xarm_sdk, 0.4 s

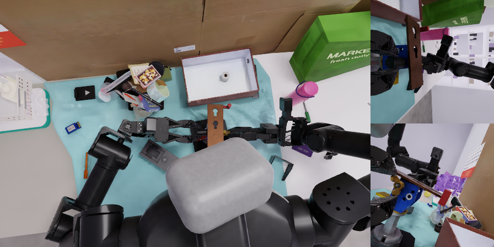R 236 -127 157, 10 99 0, 38 -4 -92, 38. L 254 -19 163, -13 -96 -25, -99 14 -1, 22. Camera 139 44 1116, 16 -2 -99, -12 -99 0
right.set_servo_cartesian([235.5, -126.9, 157.3, -90.2, -22.8, -5.9])
right.set_gripper_position(347)
left.set_servo_cartesian([253.7, -18.6, 162.9, -178.6, -75.4, -99.2])
left.set_gripper_position(201)

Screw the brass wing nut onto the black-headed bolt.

right.set_servo_cartesian([241.7, -120.7, 161.5, -90.7, 20.5, -5.4])
right.set_gripper_position(0)
left.set_servo_cartesian([258.0, -14.9, 161.4, -178.0, -74.9, -99.3])
left.set_gripper_position(0)
